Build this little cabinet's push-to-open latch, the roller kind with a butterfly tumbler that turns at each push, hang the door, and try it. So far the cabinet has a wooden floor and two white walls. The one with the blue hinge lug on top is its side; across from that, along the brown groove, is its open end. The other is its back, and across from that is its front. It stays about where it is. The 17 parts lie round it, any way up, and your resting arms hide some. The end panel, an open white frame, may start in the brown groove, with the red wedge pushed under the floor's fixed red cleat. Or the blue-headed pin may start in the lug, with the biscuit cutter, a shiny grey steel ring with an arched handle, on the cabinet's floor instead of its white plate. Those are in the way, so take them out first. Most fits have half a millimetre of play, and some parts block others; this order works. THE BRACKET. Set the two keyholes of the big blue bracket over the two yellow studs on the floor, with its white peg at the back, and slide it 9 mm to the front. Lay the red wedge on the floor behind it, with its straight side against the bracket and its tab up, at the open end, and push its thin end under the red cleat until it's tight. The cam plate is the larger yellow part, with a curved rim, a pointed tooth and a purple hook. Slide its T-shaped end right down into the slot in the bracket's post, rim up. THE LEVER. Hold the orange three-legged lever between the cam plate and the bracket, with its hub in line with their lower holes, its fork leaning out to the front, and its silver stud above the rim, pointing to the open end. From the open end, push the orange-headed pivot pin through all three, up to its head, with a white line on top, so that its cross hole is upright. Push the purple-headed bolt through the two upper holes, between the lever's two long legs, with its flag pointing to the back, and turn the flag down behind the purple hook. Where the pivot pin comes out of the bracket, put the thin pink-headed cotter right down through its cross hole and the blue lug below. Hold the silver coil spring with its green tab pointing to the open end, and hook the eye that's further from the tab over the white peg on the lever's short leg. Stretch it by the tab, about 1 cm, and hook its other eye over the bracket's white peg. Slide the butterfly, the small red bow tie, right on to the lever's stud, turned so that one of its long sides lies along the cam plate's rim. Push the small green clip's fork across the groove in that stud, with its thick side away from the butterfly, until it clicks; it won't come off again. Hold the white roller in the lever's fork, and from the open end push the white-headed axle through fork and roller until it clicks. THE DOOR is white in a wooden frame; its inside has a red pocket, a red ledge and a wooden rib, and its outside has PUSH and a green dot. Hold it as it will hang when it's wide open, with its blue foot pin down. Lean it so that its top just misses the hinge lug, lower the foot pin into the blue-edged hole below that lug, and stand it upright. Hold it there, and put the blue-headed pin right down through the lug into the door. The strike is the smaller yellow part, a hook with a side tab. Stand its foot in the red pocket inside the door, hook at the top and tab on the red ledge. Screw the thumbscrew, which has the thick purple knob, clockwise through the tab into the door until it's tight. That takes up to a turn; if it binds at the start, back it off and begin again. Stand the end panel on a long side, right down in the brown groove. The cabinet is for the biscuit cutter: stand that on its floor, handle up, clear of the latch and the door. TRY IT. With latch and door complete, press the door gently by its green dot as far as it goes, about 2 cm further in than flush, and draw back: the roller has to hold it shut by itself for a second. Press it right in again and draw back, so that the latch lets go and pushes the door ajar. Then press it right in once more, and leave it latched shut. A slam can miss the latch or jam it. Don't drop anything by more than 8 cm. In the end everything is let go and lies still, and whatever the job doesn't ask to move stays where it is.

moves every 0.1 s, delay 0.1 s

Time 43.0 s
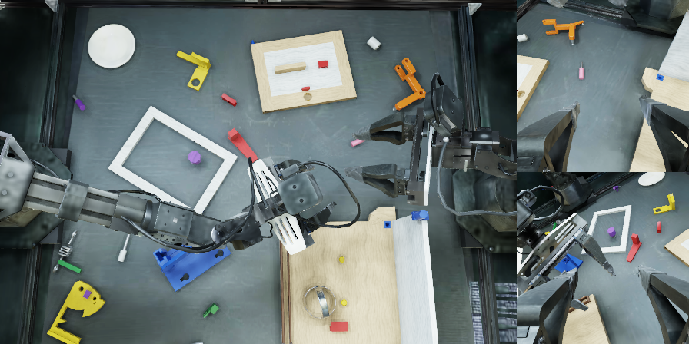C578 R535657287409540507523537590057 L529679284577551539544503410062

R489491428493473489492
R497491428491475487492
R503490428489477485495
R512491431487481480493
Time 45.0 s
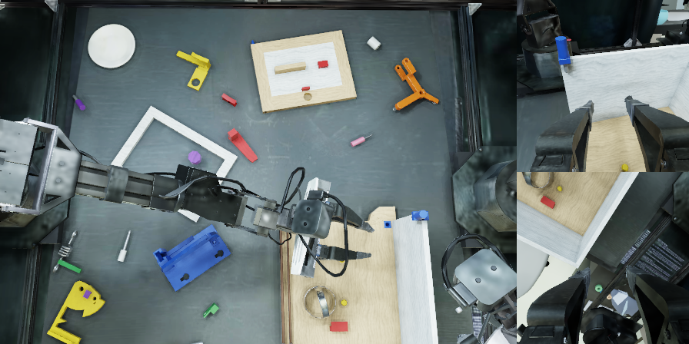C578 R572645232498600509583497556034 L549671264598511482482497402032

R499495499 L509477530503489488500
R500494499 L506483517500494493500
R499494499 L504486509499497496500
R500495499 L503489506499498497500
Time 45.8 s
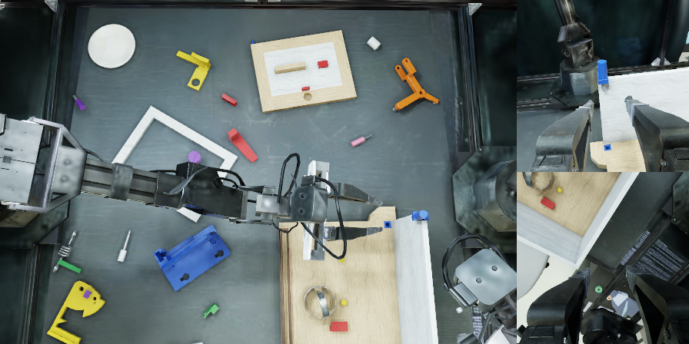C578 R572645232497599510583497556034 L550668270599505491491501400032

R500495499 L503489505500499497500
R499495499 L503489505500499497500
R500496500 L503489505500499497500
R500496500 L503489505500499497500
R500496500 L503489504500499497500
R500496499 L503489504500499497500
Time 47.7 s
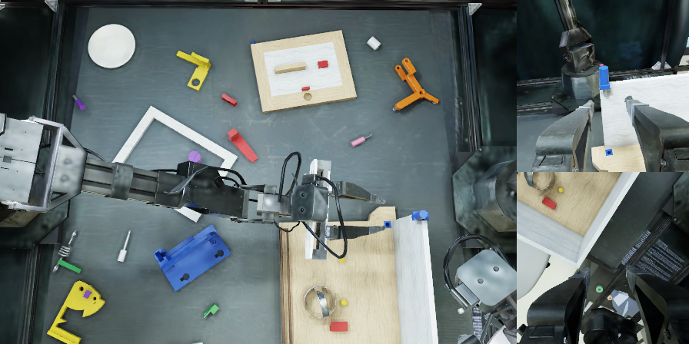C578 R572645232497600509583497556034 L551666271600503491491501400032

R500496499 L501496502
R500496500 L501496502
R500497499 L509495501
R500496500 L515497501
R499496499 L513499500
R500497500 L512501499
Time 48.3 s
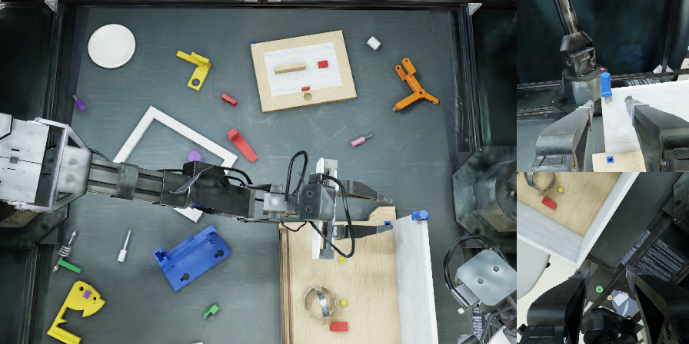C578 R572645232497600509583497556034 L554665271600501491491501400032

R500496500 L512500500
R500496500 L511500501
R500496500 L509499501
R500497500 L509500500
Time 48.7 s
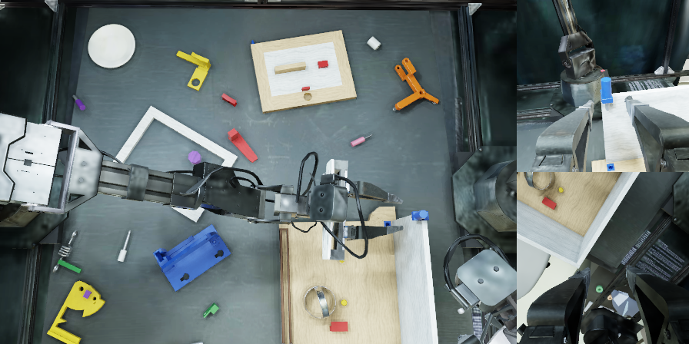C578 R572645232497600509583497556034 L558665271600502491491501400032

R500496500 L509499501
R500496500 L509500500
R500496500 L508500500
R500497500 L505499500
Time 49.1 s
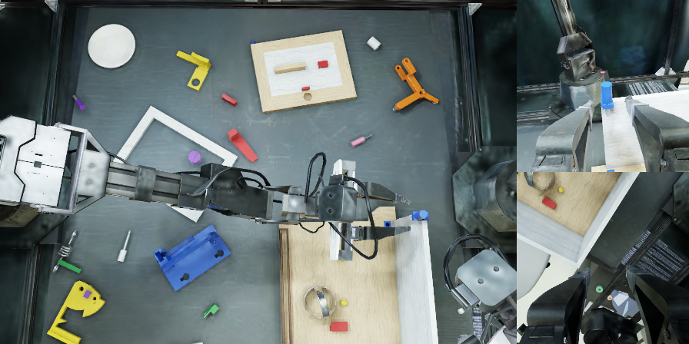C578 R572645232497600509583497556034 L561665270600502491491501400032

R500496500 L502499501
R500497500
R499497500
R499497500
R499497500
R499497500 L501498501
R500496500
R500497500
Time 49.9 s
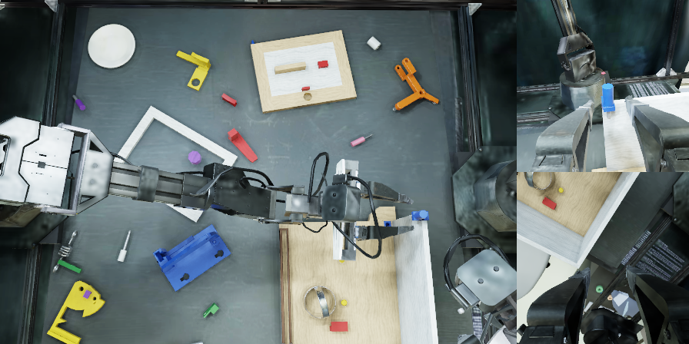C578 R572644232497599509583497556034 L562665271600501492492500400032

R500497500
R500498500
R500498500
R501498500
R500497499
R500498500
R501498500
hold
R500498500
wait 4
R500498499
hold
L502499500
L505499499500499500500
L507500499
L508501498
L508501497499499500500
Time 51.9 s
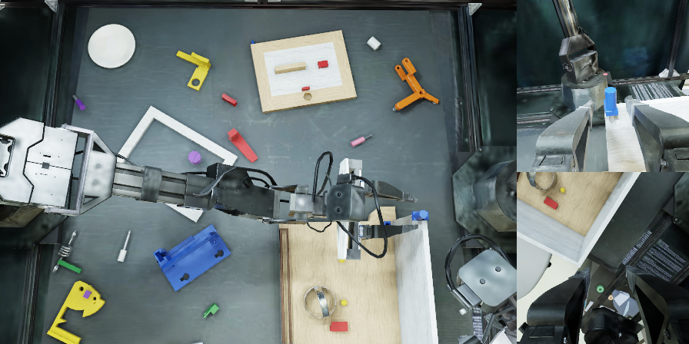C578 R572644232496600509583498556034 L564665271600502493493501400032

L508500497
L505501495500500500495
L502500494500500500495
L500500494500501500490
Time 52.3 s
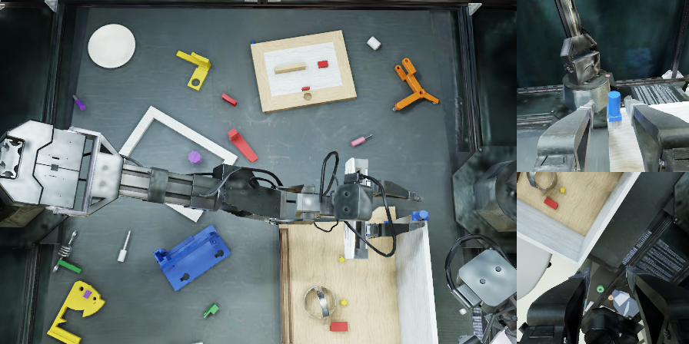C578 R572644232496600509583498556034 L566665272600502494494501400029

L500500494500501500490
L500499495500501500490
L500500494499501500490
L500500496499501500492
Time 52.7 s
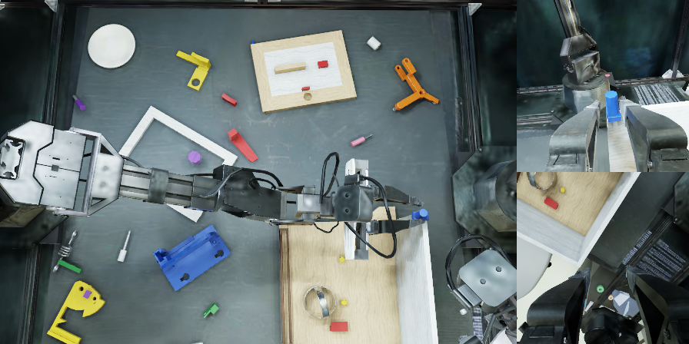C578 R572644232496600509583498556034 L566665271600502494494501400016

L500500497499500500493
L500500498500500500495
L500499497499500500495
L500499497500500500495
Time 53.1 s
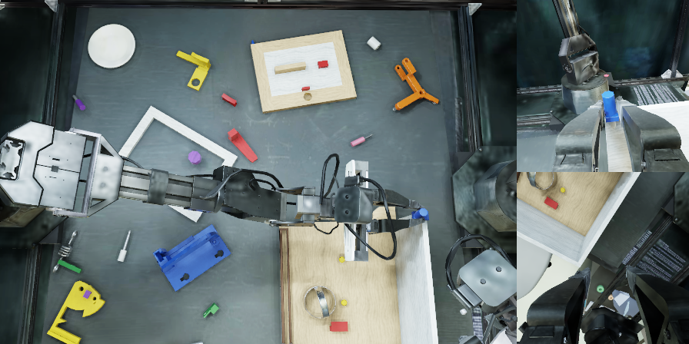C578 R572644231496600509583498556034 L566665271600502494494501400011

L500500497500501500505
L500499498
L500500497
L500499497
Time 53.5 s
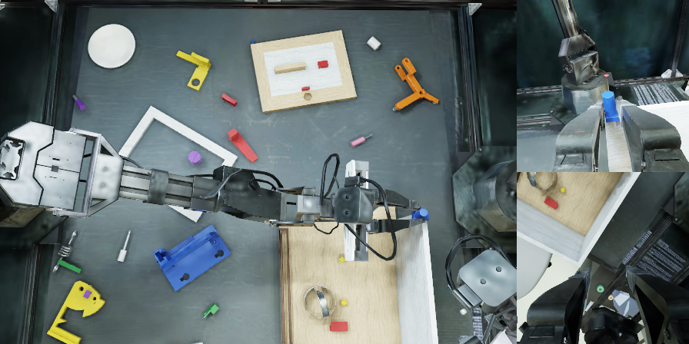C578 R572644231496600509583498556034 L566665271600502494494502400011

L500500497
L500500497
L500500497
L500499497
L500500497
L500500497
L500500497
L500501497
hold
L500500497
L500500498
hold
L500497499
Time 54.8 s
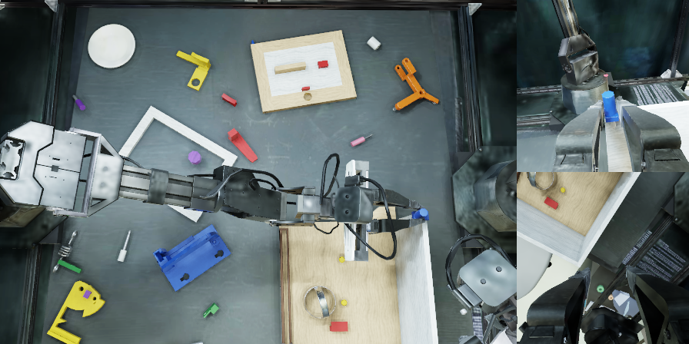C578 R572644231496600509583498556034 L566665271600502494494501400011

L500494498
L500491498
L499490498
L499486500
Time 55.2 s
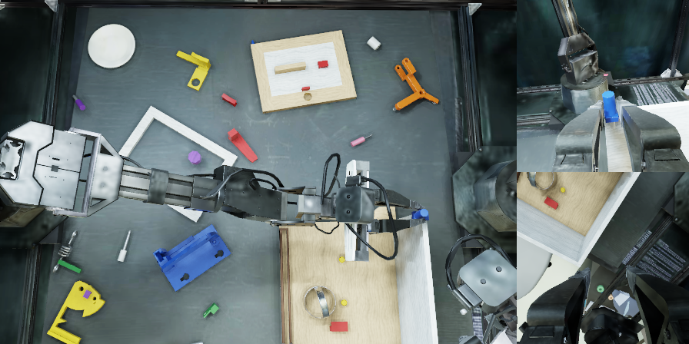C578 R572644231496600509583498556034 L566665271600503493493501400011

L499483500
L499481499
L499479499
L499476500
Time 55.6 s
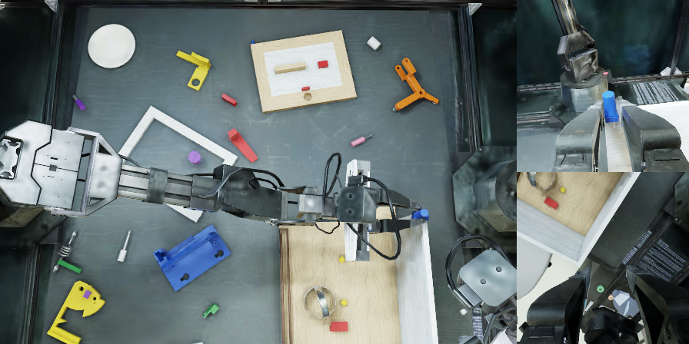C578 R572644231496600509583498556034 L566665271600505493493501400011

L499474500500500497500
L499472500500500497500
L499470499500500496500
L499469499500500495500
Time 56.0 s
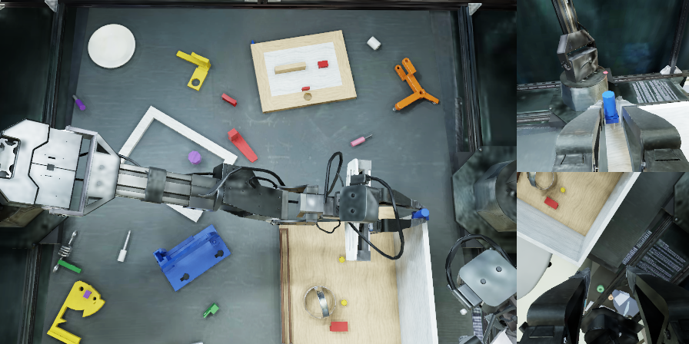C578 R572644231496600509583498556034 L566665271600506493493501400011

L499471499500500495500
L499470500500499495500
L499471500500499495500
L499470499500500494500
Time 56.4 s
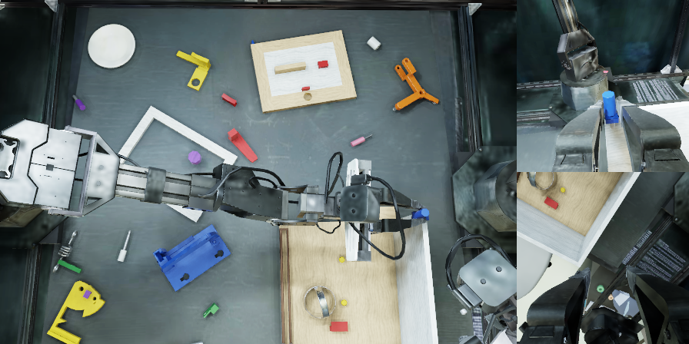C578 R572644231496600509583498556034 L566665271600507494494501400011

L499471501500500494500
L499470500500500494500
L498473500500500495500
L499475500500500496500
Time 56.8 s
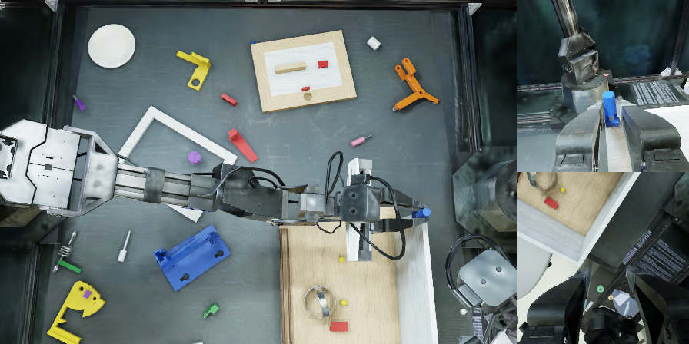C578 R572644231496600509583498556034 L566663271600505494494501400011

L498480499500500497500
L499482499500500497500
L498483499500500497500
L498484500500500497500
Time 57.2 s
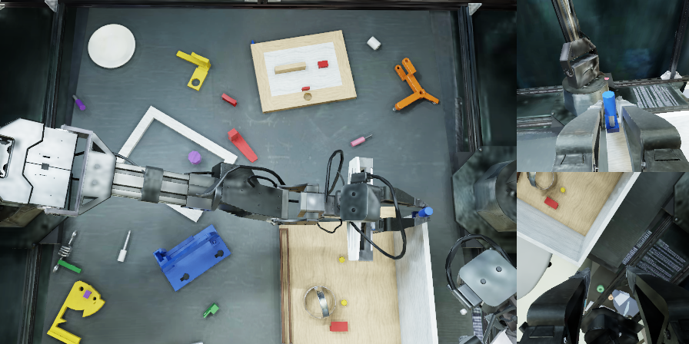C578 R572644231496600509583498556034 L566661271600505494494501400011

L499484498
L498483499500500497500
L498483499500500497500
L499484500
L499483500500500497500
L498485499
L498485499
L498485498
L498485498
L498485500
L498485500
L498485500
L496473500500501501500
L494462501500501505500
L479479509501500520500
L466502517501500533500
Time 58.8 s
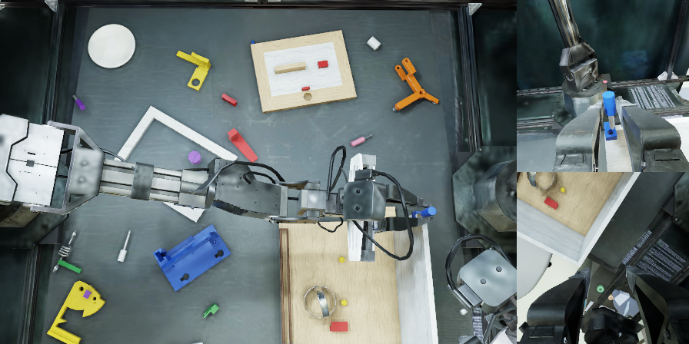C578 R572644231496600509583498556034 L564655271599511493493501400011

L450518521501500539500
L441525525502498540500
R487512502499504499500 L438528526503497537500
R473524502498507499500 L438532524503497536500
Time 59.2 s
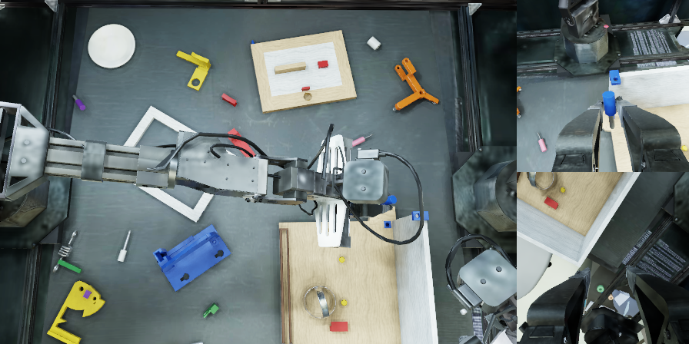C578 R571644231496600509583499556034 L548660276585552493493498400011

R457539505497511498500 L444540523502497534500
R450547506497511498500 L448546523501496533500
R448550507497512498500 L451551521501496532500
R448550507497512498500 L452554520501496532500
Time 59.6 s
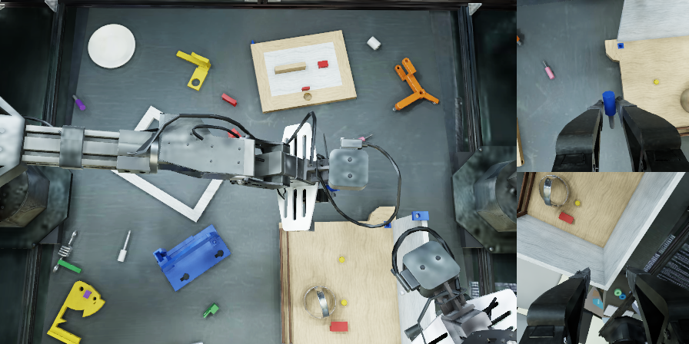C578 R557656232498600505589500545034 L530671282558581497497498400011

R448550507497512497500 L450557519501496534500
R449550508497512498500 L448556518500496535500
R454542507496511499500 L447551518500496534500
R458534505496509500500 L447545517500495533500
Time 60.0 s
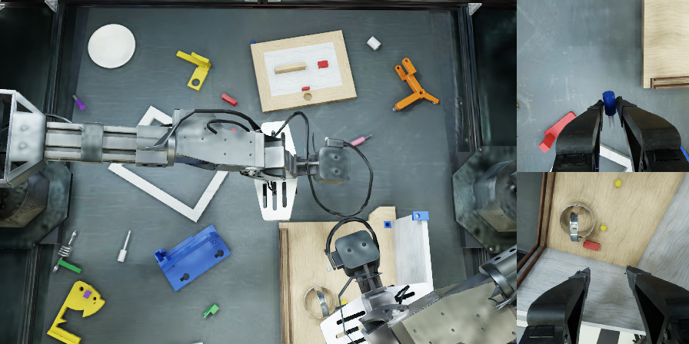C578 R540674235502600502595498532034 L512688288523597499501499400011

R473519503497505500500 L464545512500496522500
R487507501 L482545507500498511500
R494499500 L491533504500499505500
R496497499 L492521503500499504500
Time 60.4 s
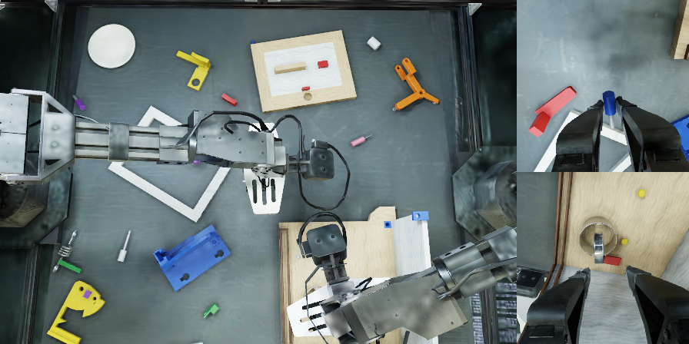C578 R532681236503600500597497525034 L503701291502600500504500400011

R497497499 L493512503500499504500
R497498499 L493511503500499504500
R497498499 L493510502499499503500
R497497500 L494508502
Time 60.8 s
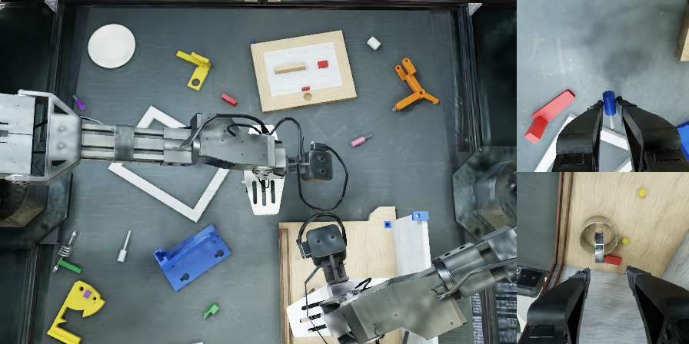C578 R532681236503600500597497525034 L503702291501600500504500400011

R497498499 L494508503
R497498500 L493508503500500503500
R498498499 L494508503500499503500
R498498500 L493508502500499503500
R498498500 L493508502500500503500
R498498500 L493508502500500503500
R498498500 L493508503500500503500
R497498500 L494507502
R498498500 L493508503500499503500
R499498500 L493508502500499503500
R499498500 L493508502500500503500
R498498500 L493508502499500503500
R499498500 L493508502499500503500
R499498500 L494508502500499503500
R499498500 L494508503500499503500
R498498500 L493508502500500503500
R499498500 L493508502500499503500
R499498500 L493508502500499503500
R499498500 L493508502500499503500
R499498500 L493511502499500503500
R499498500 L493514501499499504500
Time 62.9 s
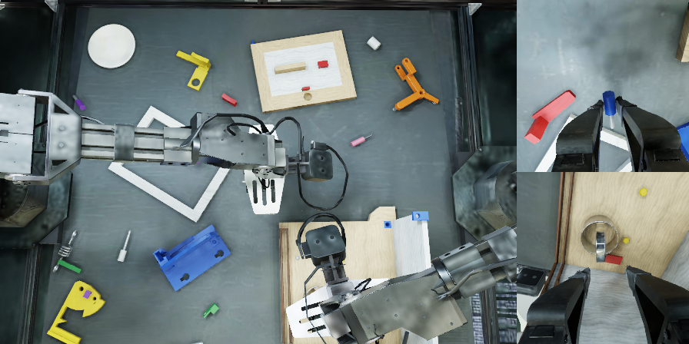C578 R532681235503600499597498526034 L503702291501600500504500400011

L494515502499499503500
R498498500 L494515501
R498498500 L495514502
L495514502
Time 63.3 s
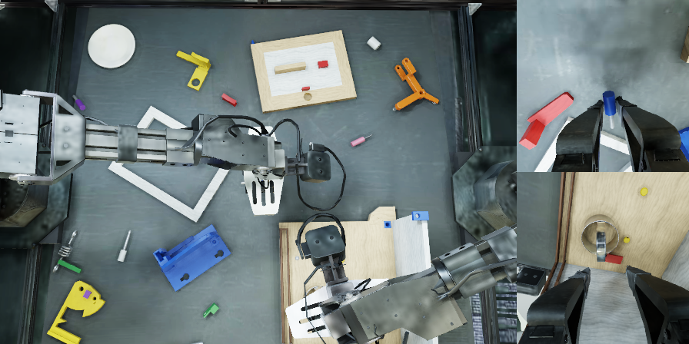C578 R532681235502600499597498526034 L502705291500600499505499400011

L494514502500499503500
L494514501500499503500
L495512501
L495512502
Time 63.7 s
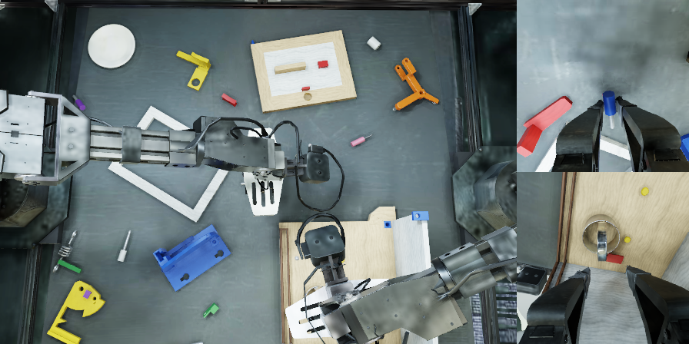C578 R531680235502600499597498526034 L502708291500600499505500400011

L494512501
L495512502
L495513502
L495510502
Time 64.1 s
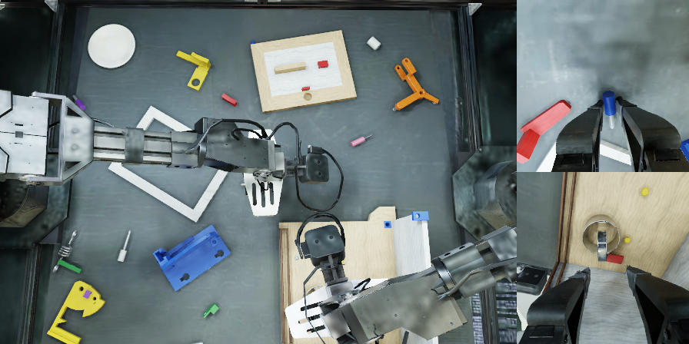C578 R531680235502600499597498526034 L502710291499600499505499400011

L495508501
L495507501
L495506501
L495506502
L495506502
L495506501
L495506501
L495506502
L496506502
L495506502
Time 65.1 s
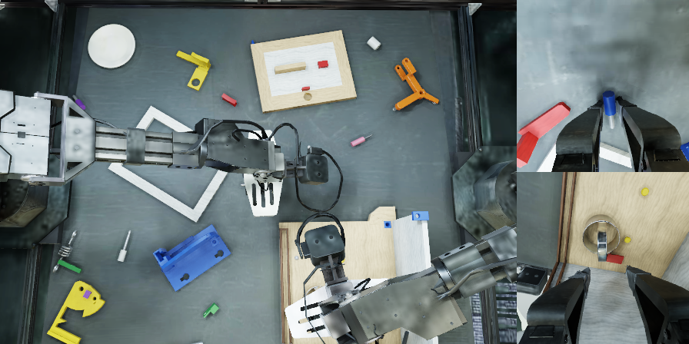C578 R531680235502600499597498526034 L502710291499600499505499400011

L495505502
L496505502
L496505501
L500500500500500500500
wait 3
L500500499500500500514
hold
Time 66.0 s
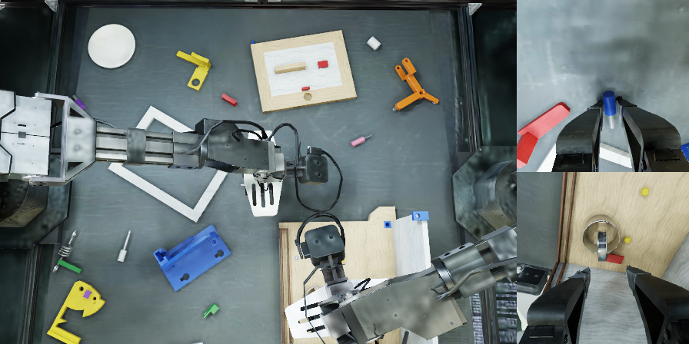C578 R531680235502600499597498526034 L502711291499600499505499400013

L500501500500500500496
L500500500500500500490
L499501500500500500494
hold
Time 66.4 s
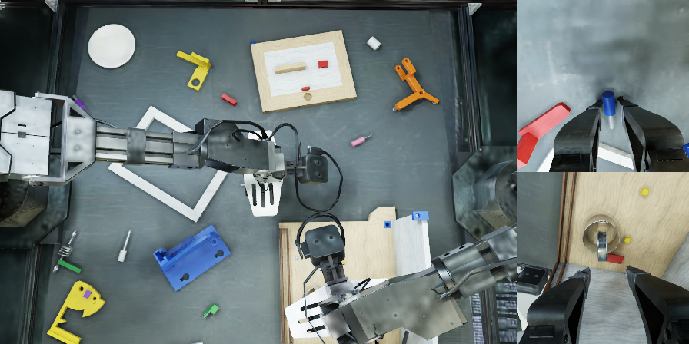C578 R531680235502600499597498526034 L502711291499600499505500400014

hold
hold
L499500500500500501510
L499500500500500501510
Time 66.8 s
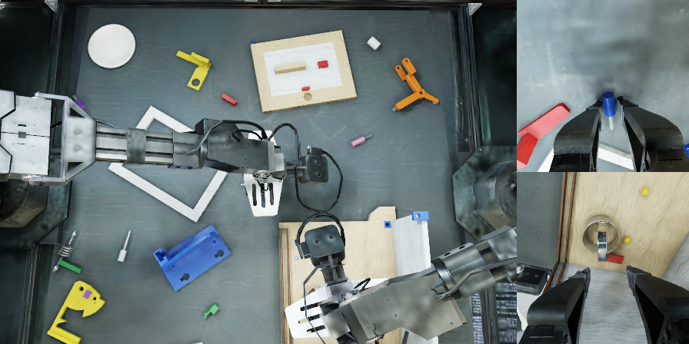C578 R531680235502600499597498526034 L502711291499600499505500400015

L499500500500500501507
hold
hold
L502499500
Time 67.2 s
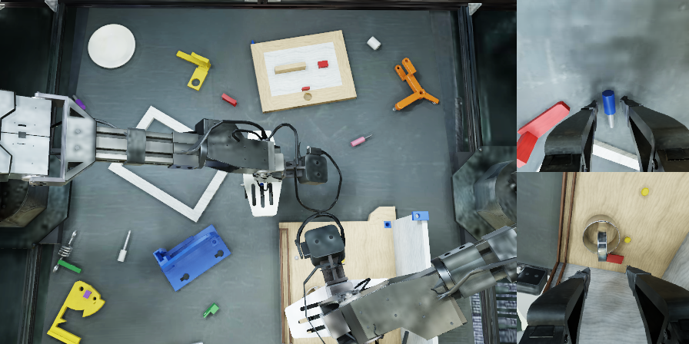C578 R531680235502600499597498526034 L501711291498600499505500400023

hold
L502494500
L502488500
L502479500
L504471500
L505463500500500497500
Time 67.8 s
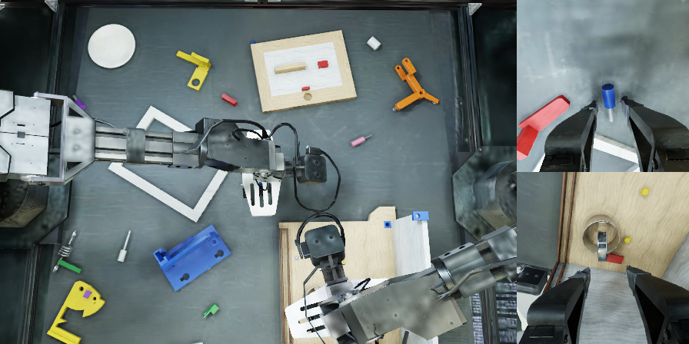C578 R531680235502600499597498526034 L500709291496600499505500400023

L506458500500500497500
L505468500500500497500
L505481500500500497500
L505489500500500497500
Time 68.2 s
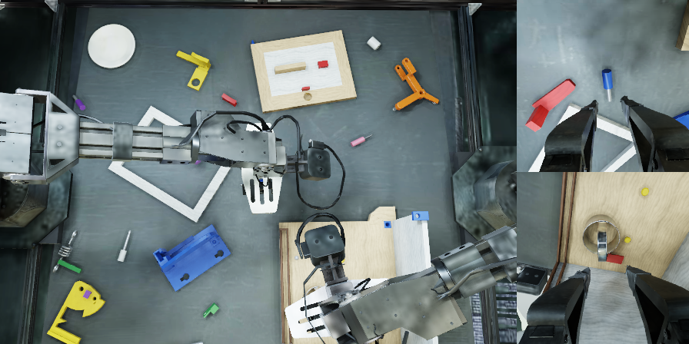C578 R531680235502600499597498526034 L500700291496600500505500400023

L504491500
L505491500
L505491500
L505491500
L505490499
L505491500
L505491500
L504492500
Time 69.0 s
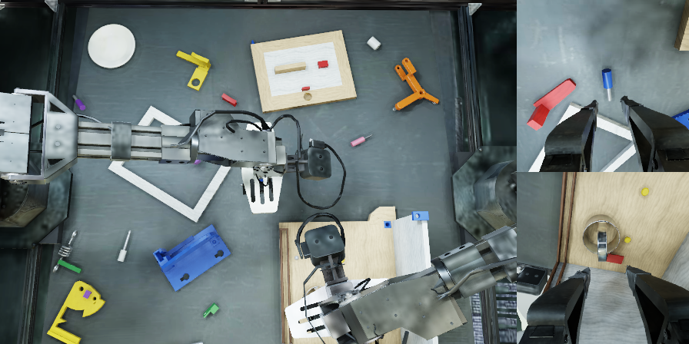C578 R531680235502600499597498526034 L501699291497600500505500400023

L502495500
L501497499
hold
hold
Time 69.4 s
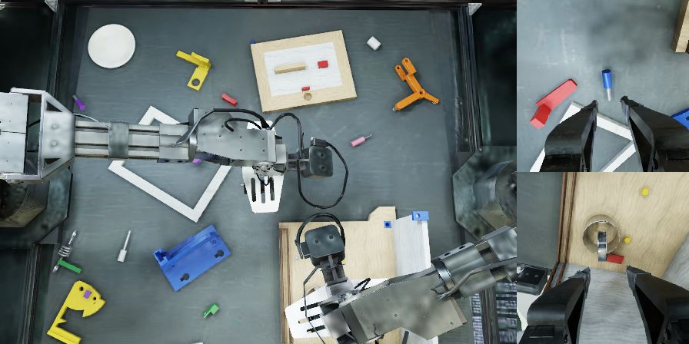C578 R531680235502600499597498526034 L501697291499600500505500400023

hold
R500507500
R500513499
R501517498
R502516500
R503515501501499499500
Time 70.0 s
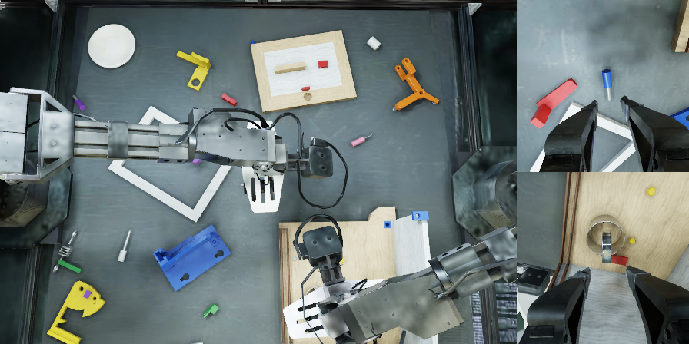C578 R530683235500600498597500526034 L501697291499600500505500400023

R503514500
R503515500
R504515500
R504515501
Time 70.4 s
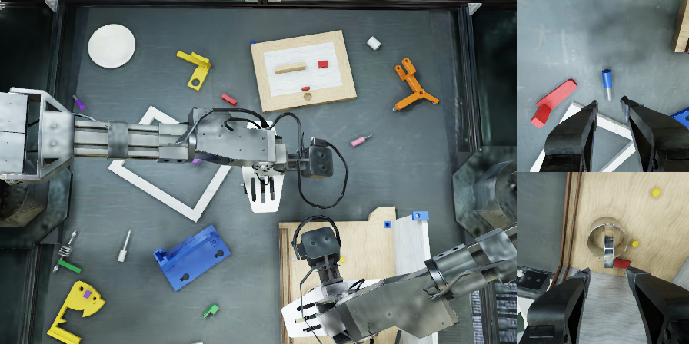C578 R530685235500600498597501526034 L501697291499600500505500400023

R504514500
R504512500
R505509500
R505507500
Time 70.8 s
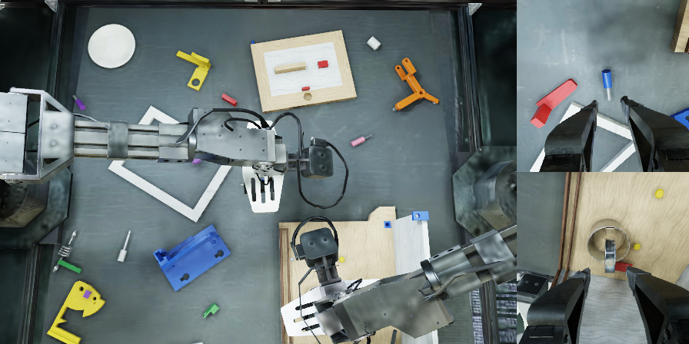C578 R530687235500600498597501526034 L501697291499600500505500400023

R504507501
R505507500
R505507500
R505507500
R504506500
R504506501
R504505500
R504505499
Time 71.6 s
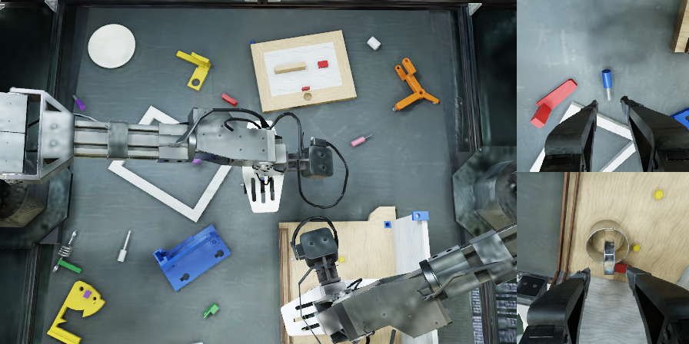C578 R530688235501600498597500526034 L501697291499600500505500400023

R504504499
R504504499
R503503500
R504504499
R504504499
R503504500
R504504499
R504503499
R504504499
R503504500
R503504500
R503504499
R502503499
R502502499
R503506499
R503509499
R502509499
R501509499
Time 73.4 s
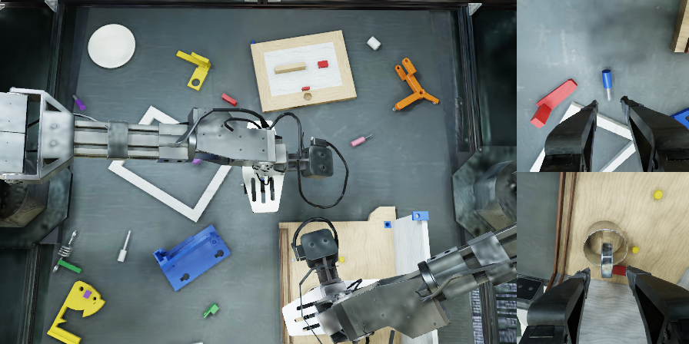C578 R530690235501600499597499526034 L501697291499600500505500400023

R500509499
R501509499
R501506500501500500495
R501504500501500500495
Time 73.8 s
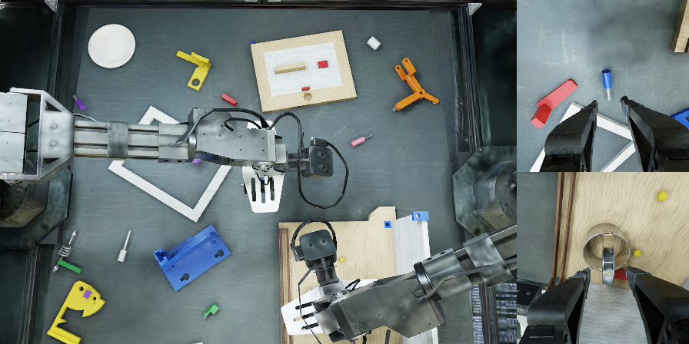C578 R530693235501600499597499526033 L501697291499600500505500400023

R501502500501500500490
R502502499500500499490
R501501500500501499490
R502502500500501499490
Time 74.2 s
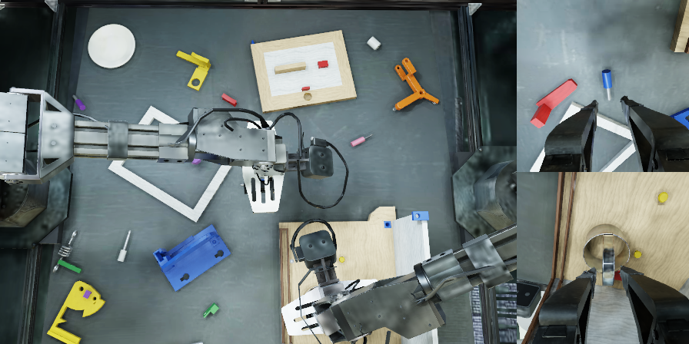C578 R530693234501600499596499527019 L501697291499600500505500400023

R501501500500500500491
R501501500500500500493
R501500500500500500494
R501501500500500500495
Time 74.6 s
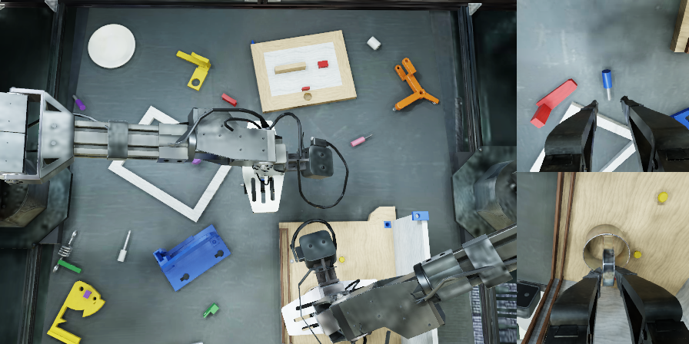C578 R530693235501600499596499527011 L501697291499600500505500400023

R501501500500500500495
R501501500500500500495
R501501500500500500505
hold
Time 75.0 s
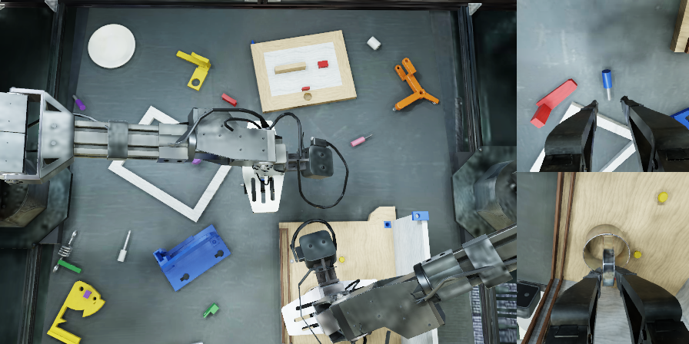C578 R530693235501600499596499527010 L501697291499600500505500400023

hold
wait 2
R501483501 L498488504498503497500
R501464501 L497474507496506494500
R508462520 L490481518491514485505
